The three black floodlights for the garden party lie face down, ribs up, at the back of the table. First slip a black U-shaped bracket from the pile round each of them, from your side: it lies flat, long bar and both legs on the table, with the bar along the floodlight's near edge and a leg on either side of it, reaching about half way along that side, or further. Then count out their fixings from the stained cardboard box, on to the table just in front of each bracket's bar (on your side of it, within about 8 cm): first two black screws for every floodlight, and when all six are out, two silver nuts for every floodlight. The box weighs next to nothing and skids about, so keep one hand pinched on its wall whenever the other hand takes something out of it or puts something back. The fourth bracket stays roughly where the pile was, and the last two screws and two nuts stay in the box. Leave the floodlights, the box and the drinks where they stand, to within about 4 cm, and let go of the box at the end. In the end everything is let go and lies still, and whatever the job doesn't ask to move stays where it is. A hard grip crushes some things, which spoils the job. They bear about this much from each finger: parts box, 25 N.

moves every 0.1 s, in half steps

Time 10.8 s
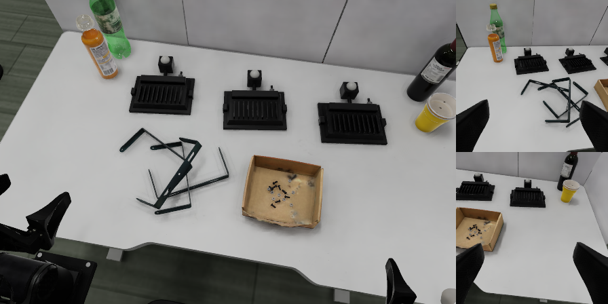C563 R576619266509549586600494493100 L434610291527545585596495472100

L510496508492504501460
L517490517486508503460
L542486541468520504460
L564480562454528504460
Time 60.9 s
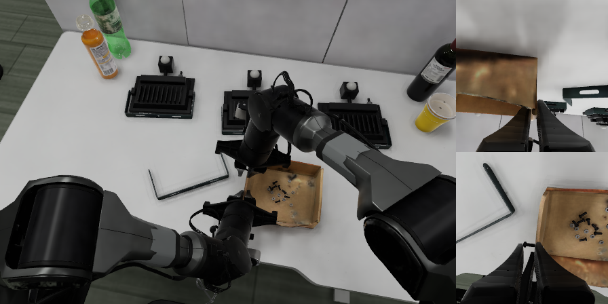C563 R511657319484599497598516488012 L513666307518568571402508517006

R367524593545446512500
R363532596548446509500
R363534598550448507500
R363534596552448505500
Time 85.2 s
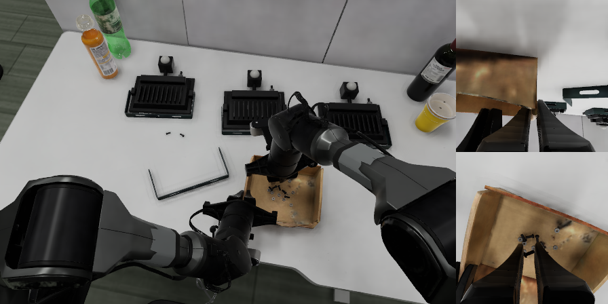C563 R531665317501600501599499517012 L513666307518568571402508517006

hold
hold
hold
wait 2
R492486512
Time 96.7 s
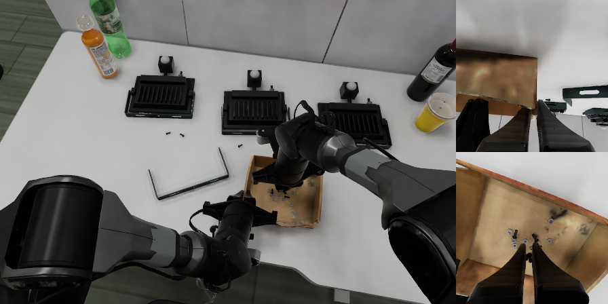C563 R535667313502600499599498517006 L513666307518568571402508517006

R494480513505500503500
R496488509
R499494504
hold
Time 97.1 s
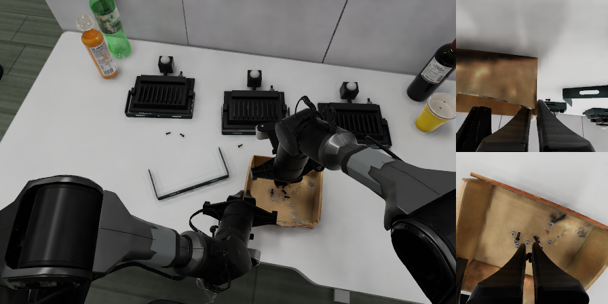C563 R534665315501600501599499517006 L513666307518568571402508517006

hold
hold
R514490508500504500500
R527480513500510500500
R565464531500522500500
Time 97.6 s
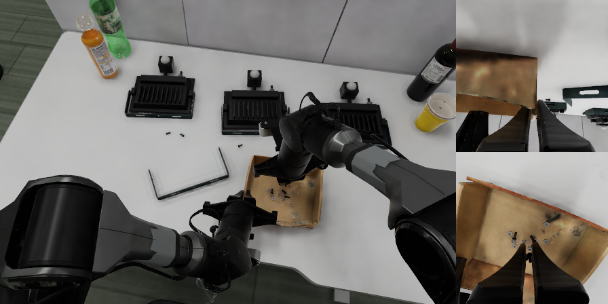C563 R535664315501600501599499515006 L513666307518568571402508517006

R594452546500530500500
R620462557500538500500
R633478563500542500500
R635514561500542498500
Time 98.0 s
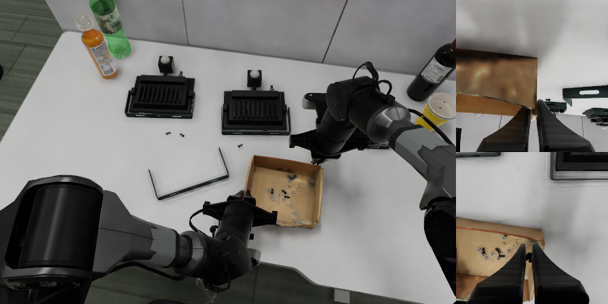C563 R553656325500600502600500495006 L513666307518568571402508517006

R631548560498540498500
R608580547496532499500
R589594541498528500500
R556586530500518500500
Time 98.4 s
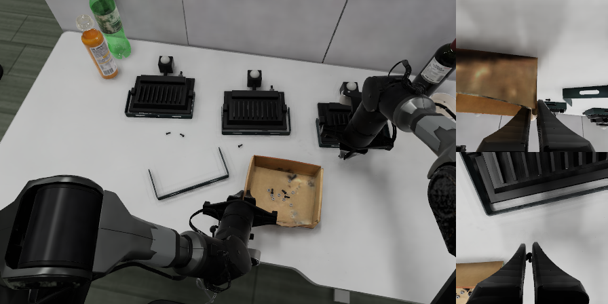C563 R573667333501600499596499473006 L513666307518568571402508517006

R530572521502510500500
R513548514
R506532509
R503522506
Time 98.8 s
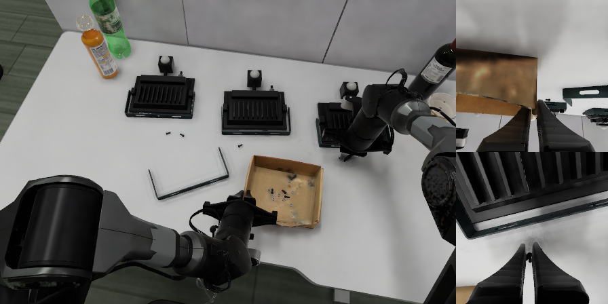C563 R575673335500600500596500471006 L513666307518568571402508517006

R502516502
R504514501
R504514499
R504514499
R504514499
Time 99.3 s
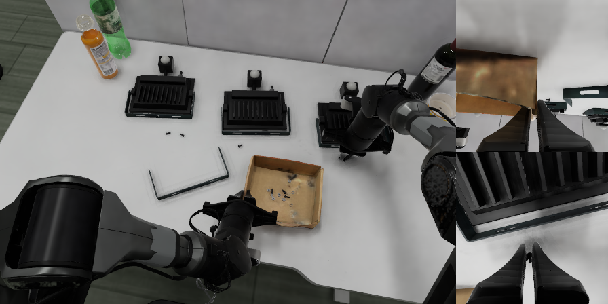C563 R575674335500600501596500471006 L513666307518568571402508517006

R504512499
R504510497
R502506498
R502502498
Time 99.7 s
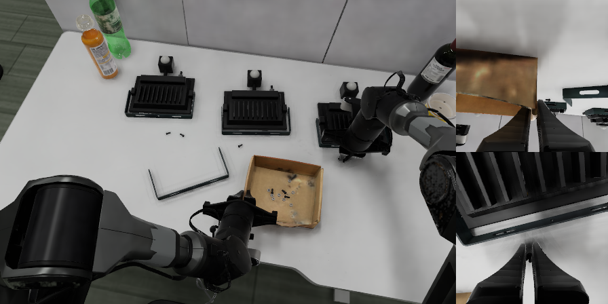C563 R575675335500600500596500471006 L513666307518568571402508517006

hold
hold
R500500500500500500514
R500500500500500500508
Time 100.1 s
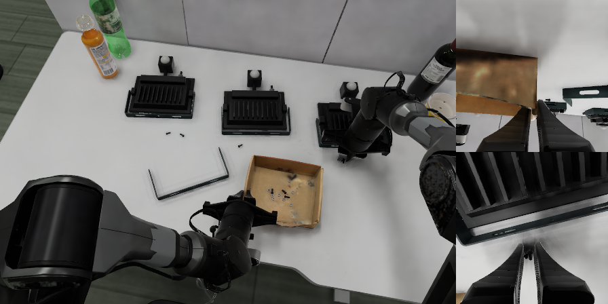C563 R575675335500600500596500471011 L513666307518568571402508517006

R500498500
R500494500
R497478496
R495462495500496500500
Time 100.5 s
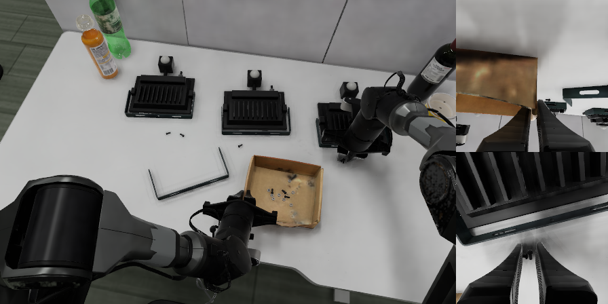C563 R575675335500600501596500471014 L513666307518568571402508517006

R477430486500488500522
R461404477500478500522
R434390463500464498511
R414390451500452498500
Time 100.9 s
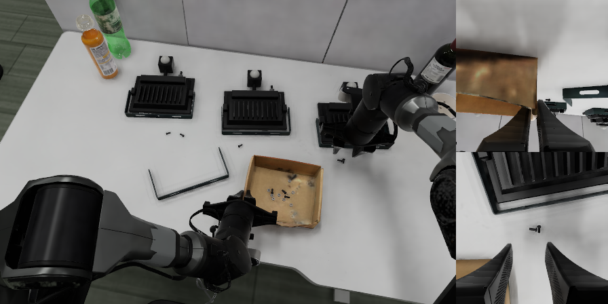C563 R571663333501600502598500478036 L513666307518568571402508517006

R397418437498442498500
R385444429496436499500
R383490426496432499500
R383524428498432498500
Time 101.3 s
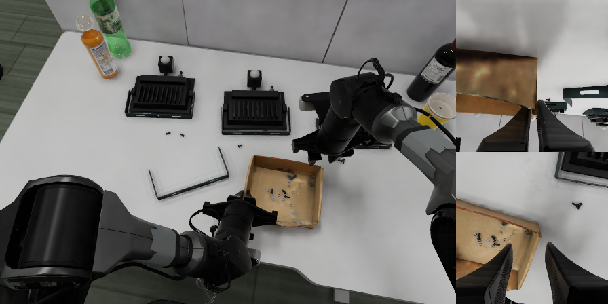C563 R551654321501600500599499516036 L513666307518568571402508517006

R400556441500442500500
R415574457502452502500
R443566476504468501500
R465558486502478502500
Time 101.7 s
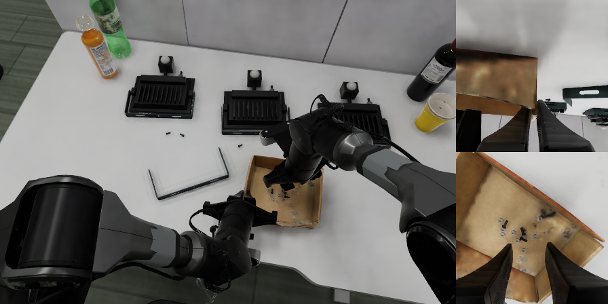C563 R539665313501600500592499539036 L513666307518568571402508517006

R481532495502488502500
R490514500502492502500
R492504501
R494502499
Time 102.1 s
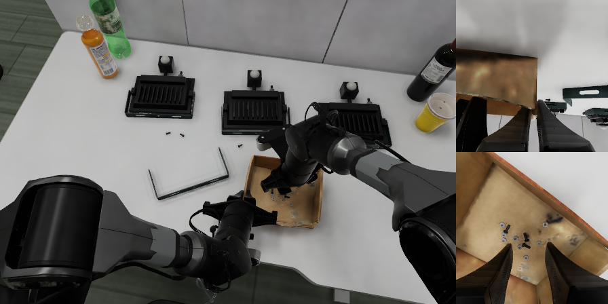C563 R538668313501600501591499541036 L513666307518568571402508517006

R494500499
R493500497
R496500499
R496500499
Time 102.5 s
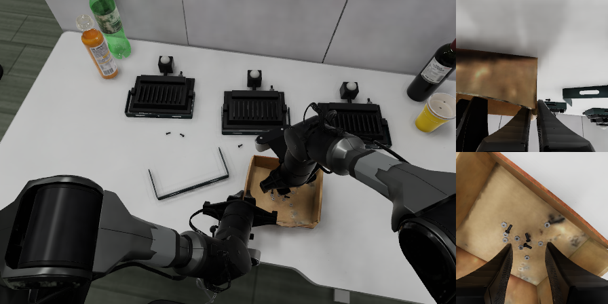C563 R537668313500600501591499542036 L513666307518568571402508517006

hold
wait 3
R500508502500500500495
R498514502500500500495
R498524502500500500492
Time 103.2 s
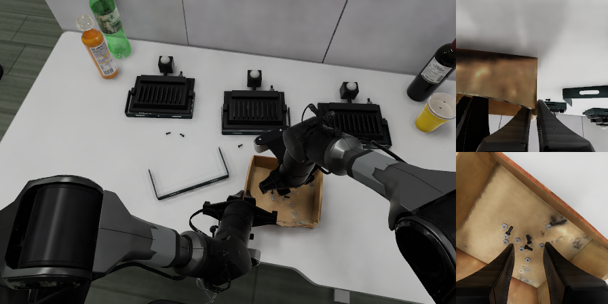C563 R537669313500600501590499543030 L513666307518568571402508517006

R499530504500500500492
R498528502500500500492
R500524502500500500492
R500518500500500500492
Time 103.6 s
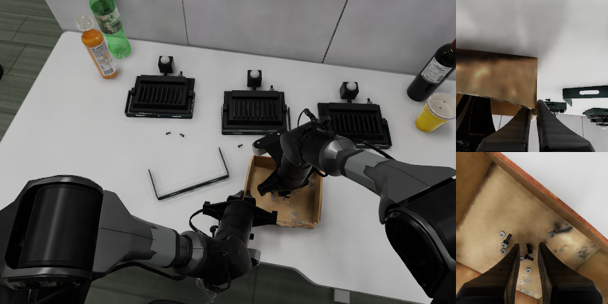C563 R537673314500600500590500543019 L513666307518568571402508517006

R500514500500500500493
R502512500
R502512500
R502510500
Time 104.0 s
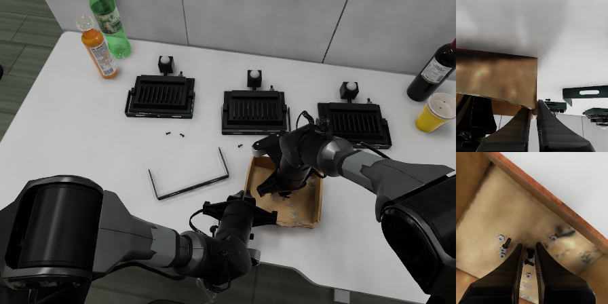C563 R537675314500600501590500543013 L513666307518568571402508517006

R502510500
R504508497
R504508497
R504508497
R504506497
R504506497498500498495
R504506497498500498495
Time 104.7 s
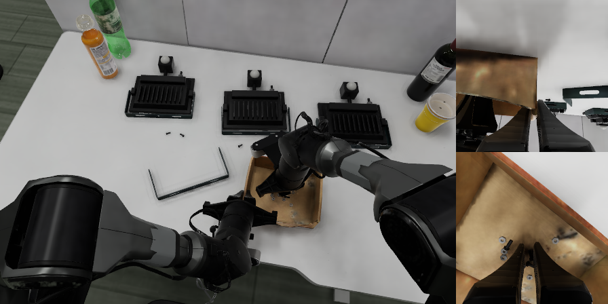C563 R536675314500600501590500544008 L513666307518568571402508517006

R504506497500502498495
R506506499500502498495
R508498499
R508488499
R509466496
R513442494498502498506
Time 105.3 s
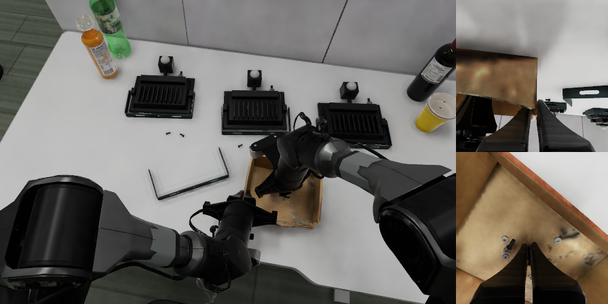C563 R536674313500600500590499544003 L513666307518568571402508517006

R513432492
R509432494
R502450502
R499466504
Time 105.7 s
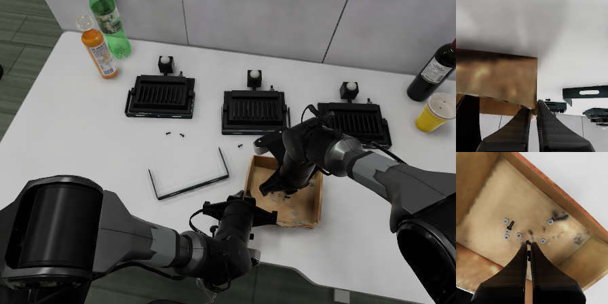C563 R537668312502600499590499544003 L513666307518568571402508517006

R499474506
R499476506
R497478507
R497478507
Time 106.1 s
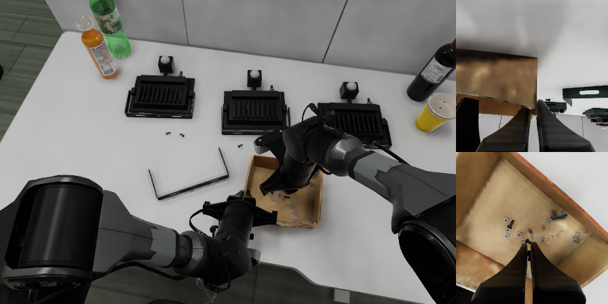C563 R537667312501600499590499544003 L513666307518568571402508517006

R497482507
R498488502
R500496500
hold
